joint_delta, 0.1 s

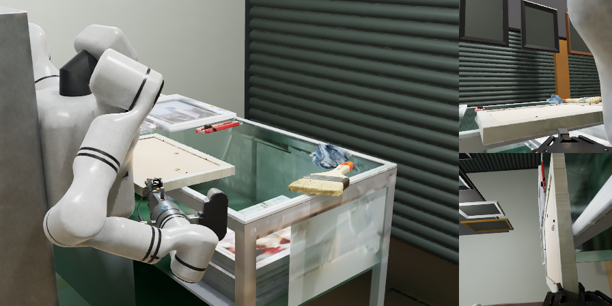R joints -43 103 -99 -99 -57 -89 156, 115 -71 20, 32 95 -1, -4 0 -100, 22. L joints 67 -116 92 61 43 112 -27, 71 173 11, 90 -42 12, -42 -91 -3, 0. Camera -479 -1073 494, 60 73 -32, 77 -63 0

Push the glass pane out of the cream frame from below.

R500500500500500500500478 L478492542450478507540500
